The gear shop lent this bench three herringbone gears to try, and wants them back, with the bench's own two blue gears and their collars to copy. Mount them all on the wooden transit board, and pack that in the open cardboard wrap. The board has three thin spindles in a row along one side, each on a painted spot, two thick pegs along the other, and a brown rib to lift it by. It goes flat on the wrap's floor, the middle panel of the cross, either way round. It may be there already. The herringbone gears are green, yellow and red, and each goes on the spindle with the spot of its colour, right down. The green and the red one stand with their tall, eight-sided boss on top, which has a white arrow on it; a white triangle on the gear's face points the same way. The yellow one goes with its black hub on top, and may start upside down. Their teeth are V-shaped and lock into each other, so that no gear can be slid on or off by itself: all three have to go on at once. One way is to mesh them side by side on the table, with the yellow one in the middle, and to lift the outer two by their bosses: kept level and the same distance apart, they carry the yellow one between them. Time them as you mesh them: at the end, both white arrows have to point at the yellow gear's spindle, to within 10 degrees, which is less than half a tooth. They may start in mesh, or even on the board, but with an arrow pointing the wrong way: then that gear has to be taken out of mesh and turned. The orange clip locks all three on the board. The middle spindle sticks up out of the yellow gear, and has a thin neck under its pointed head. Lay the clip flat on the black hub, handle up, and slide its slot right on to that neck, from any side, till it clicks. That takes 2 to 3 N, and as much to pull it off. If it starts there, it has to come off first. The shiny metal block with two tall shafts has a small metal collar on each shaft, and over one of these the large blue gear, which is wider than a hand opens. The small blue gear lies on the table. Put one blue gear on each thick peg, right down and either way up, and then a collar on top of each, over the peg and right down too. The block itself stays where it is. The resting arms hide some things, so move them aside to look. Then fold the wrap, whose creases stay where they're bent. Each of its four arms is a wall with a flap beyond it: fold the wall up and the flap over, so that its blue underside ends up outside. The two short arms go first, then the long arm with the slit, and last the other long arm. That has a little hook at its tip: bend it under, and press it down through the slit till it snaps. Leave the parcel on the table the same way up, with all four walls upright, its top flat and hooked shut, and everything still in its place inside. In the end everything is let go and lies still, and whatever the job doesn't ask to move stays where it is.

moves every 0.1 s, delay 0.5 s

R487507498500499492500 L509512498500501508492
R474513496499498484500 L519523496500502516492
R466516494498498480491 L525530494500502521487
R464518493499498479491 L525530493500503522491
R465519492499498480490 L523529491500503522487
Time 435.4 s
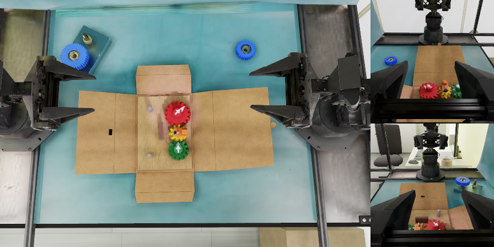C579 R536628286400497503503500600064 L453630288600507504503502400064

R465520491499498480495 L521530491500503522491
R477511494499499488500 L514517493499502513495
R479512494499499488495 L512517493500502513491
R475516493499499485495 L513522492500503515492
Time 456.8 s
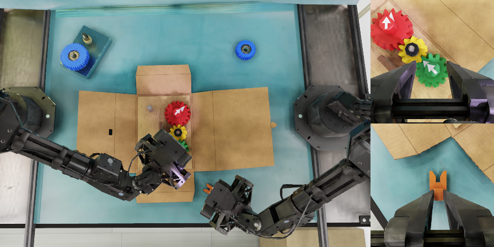C579 R522700230458586528553499585011 L498681265542577547572503431041

hold
hold
hold
hold
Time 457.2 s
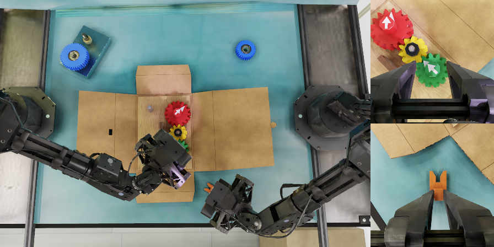C579 R522701231458586528553498585011 L498681265542577547572503431041

R500500500500500500518 L488497503500505503500
R500499500500500500518 L475494505499510505500
R500500500500500500514 L466492507498514507500
L462492507497515508500
L466494507498512507500
R501496500 L466496509498512507500
R500491500 L464496510498514507500
R500489500 L467497510498512506500
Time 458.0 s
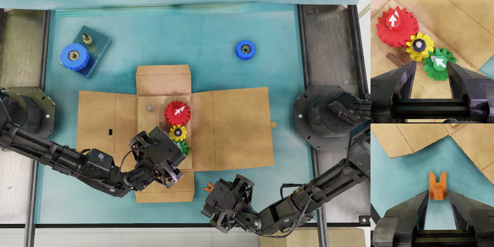C579 R522701231458586528553498585026 L493680266543579544566506425041

R498485500 L467497509498512506500
R498483499 L464498510498514506500
R497483497 L467499509497512506500
R496479499499498500500 L466499509497512505500
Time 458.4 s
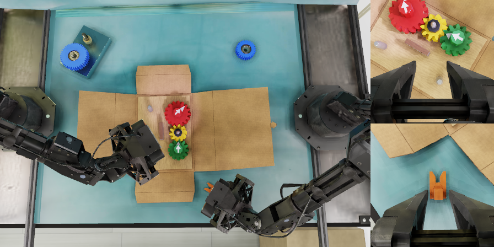C579 R523701231459587529554497584028 L481676267543584534550509414041

R494475500498496500500 L464499509498514506500
R494475501498497500500 L468499508498513505500
R491481506498493498500 L467500508497513505500
R489485510498489496500 L464500508497514505500
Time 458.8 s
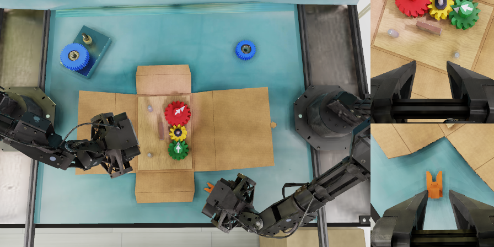C579 R523699232460587530554496584028 L469673269544587524532510406041

R489489512498489496500 L467500507498512504500
R489491515498488496500 L466501507498512504500
R490492516499486496500 L464500507497514504500
R491492513498488496500 L469501506497511504500
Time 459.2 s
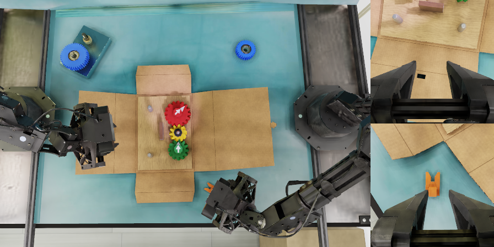C579 R523694233460588528549494587028 L457671271543589514513509401041

R491492516498487496505 L474502505497508504500
R490492518498483495505 L477503504498508504500
R489492520497481495500 L486505502499505504500
R487491521496481495500 L495506500499501504500
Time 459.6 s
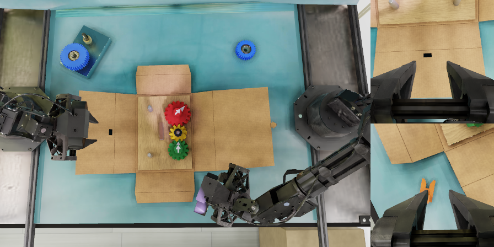C579 R520692236462590522536492593028 L446668273544590505496507400041

R488491521496481496500 L500507499499500504500
R487491520496481497500 L500507500500500504500
R487490520496481497500 L500507500500499504500
R486489520495481498500 L501508500500499504500
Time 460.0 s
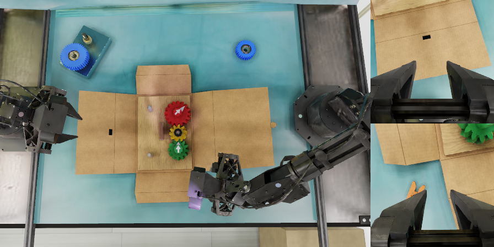C579 R518691241466593514511490599032 L435666274544590496480505402041

R484488519495481499505 L502505499
R483486518494482500505 L502503500
R483487519494481500505
R483488519494481500500
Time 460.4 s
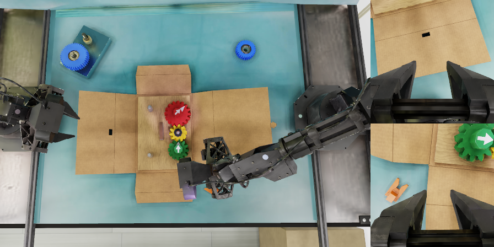C579 R515690249472596503483492598032 L434666275543590495479504402041

R483490519494481500500
R485491519494481500500
R484491519493481501500
R484491519493481502500
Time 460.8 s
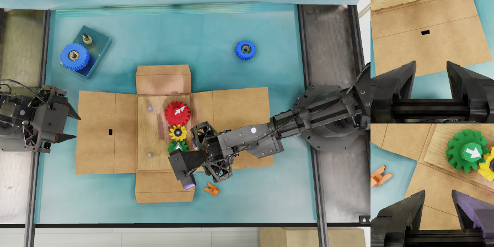C579 R512689255478597492457497590037 L434667274540591495480504402041

R484491520493481503500
R484491520493481503500
R484491520492481503505
R484491520492481503505
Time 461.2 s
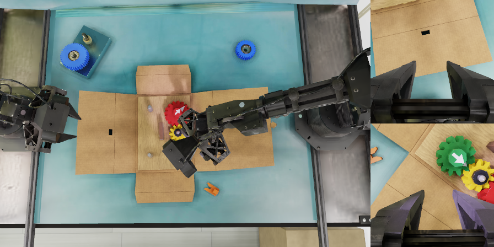C579 R509687262484597481434503575038 L434668275540591495480504402041

R484490521492482504500
R484489521492482505500
R484490520491481506500
R485490520491481506500
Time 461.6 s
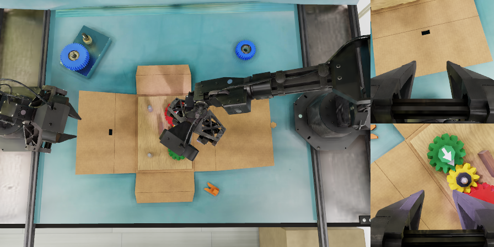C579 R507685268489595472418507557038 L434668275540591495480504402041

R486491519491483506505
R487491517492485506505
R488491514493488505500
R490495508494492504500
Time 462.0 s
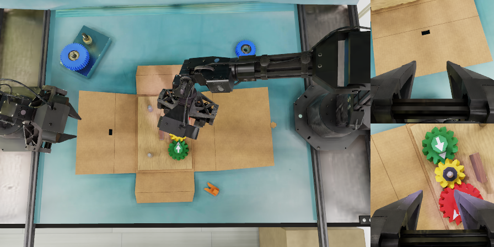C579 R503683276495592461405508530043 L434668275540591495480504402041

R492499504496496503500
R494501502497498503500
R494501502497498503500
R493501503497498503500
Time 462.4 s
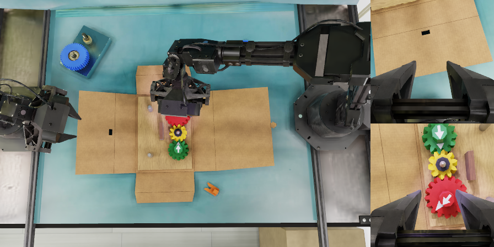C579 R500682283501588452400505508047 L434668275540591495480504402041

R493501503497499504500
R494498502498500503500
R495496502498500503500
R496495501
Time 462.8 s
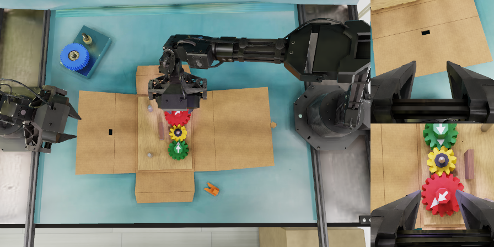C579 R500684285503586450400504501047 L434668275540591495480504402041

R495494501498501502500
R496494500
R495494500
R496495501
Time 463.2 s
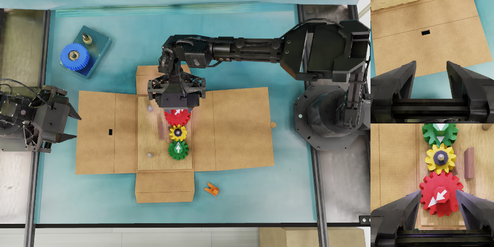C579 R499686286503586449400503499047 L434668275540591495480504402041

R497496501
R499498500
hold
hold
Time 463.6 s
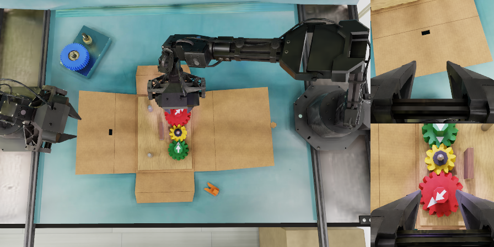C579 R499686286503585448400503499047 L434668275540591495480504402041

hold
L513501497501495500500
L526504494502489499500
L535506491503486499500
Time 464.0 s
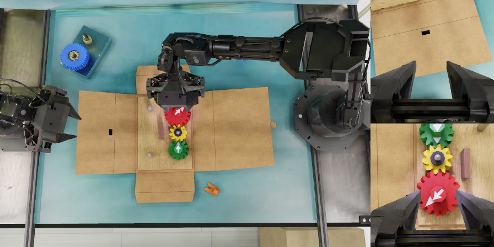C579 R498685286502585447400502500047 L434668275540591495480504402041

L538506490503486499500
L534506493503488499500
L535505493503487498500
L538505493504486497500
L535503492503488496500
L534504492503488496500
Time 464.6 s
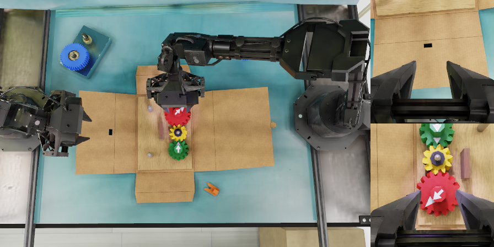C579 R498685286502585447400502499047 L443669273541591502496504400041

L537504492503486496500
L534504492503488496500
L534502493504488495500
L536502492504486494500
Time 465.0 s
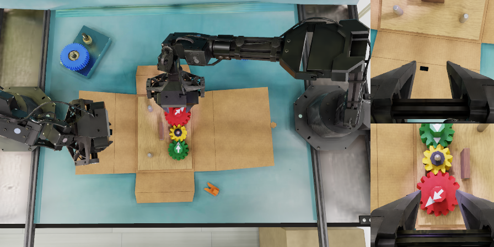C579 R498685286502585447400502499047 L456671272541590513515507401041

L533501493503487495500
L533501493503488494500
L536501493503487493500
L532501493503488494500
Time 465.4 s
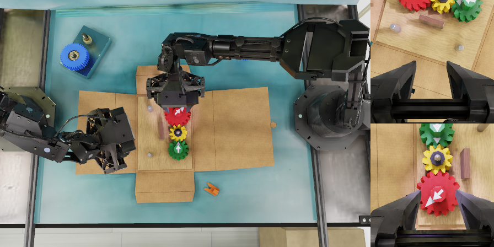C579 R498685286502585447400502499047 L468673270542588522533508406041

L531499493503489493500
L528498494503489493500
L525497494503491493500
L521496495503492494500
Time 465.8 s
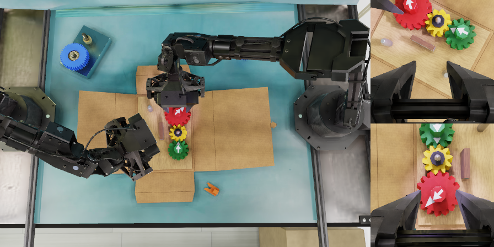C579 R498685286502585447400502499047 L481675268542585532550508414041

L514494497502495496500
L508497498501497497500
L505499498501498497500
L504499498501499497500
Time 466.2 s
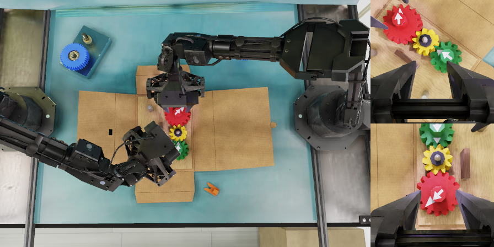C579 R498685286502585447400502499047 L492678266542581540563506423041

L504498498501499497500
L503498499501499497500
L503499499501499497500
L503498498501500497500
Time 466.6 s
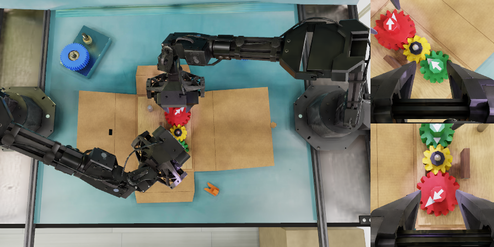C579 R498685286502585447400502499047 L497679265542579544568505427041

L502495498
L501492498
L500491498
L499490499
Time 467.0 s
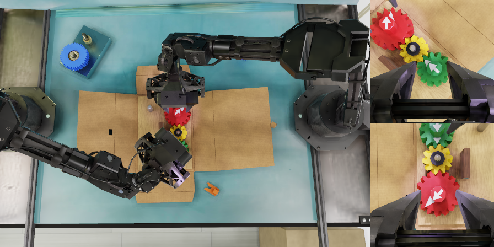C579 R498685286502585447400502499047 L498682265542579546570504429041

L499491499
L499491499
L500490499
L499492500
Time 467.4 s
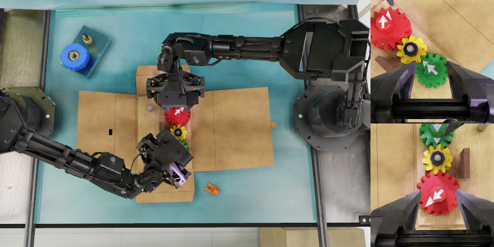C579 R498685286502585447400502499047 L499684265542578546570504429041

L499493500
L499496500
hold
hold
hold
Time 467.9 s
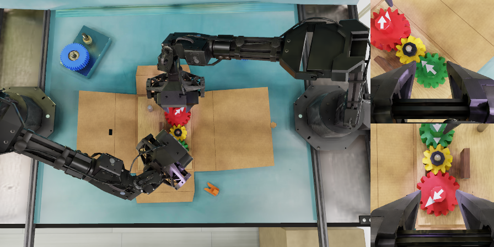C579 R498685286502585447400502499047 L499683265543577546570504429041

hold
hold
R500506501 L499504500
R499512501 L499508499500499500500
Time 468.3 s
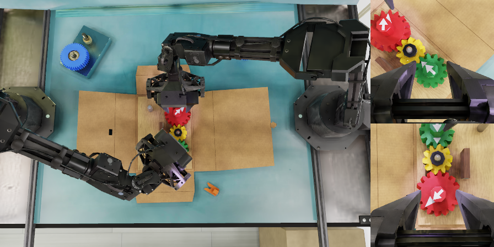C579 R498685286502585447400502499047 L499681265544577546570503429041

R499518501 L499511499
R501524500 L499514499
R503528500 L499517499
R504527500 L499519500
R504524500 L499518500
R504518500 L499518501
R505513499 L499517501
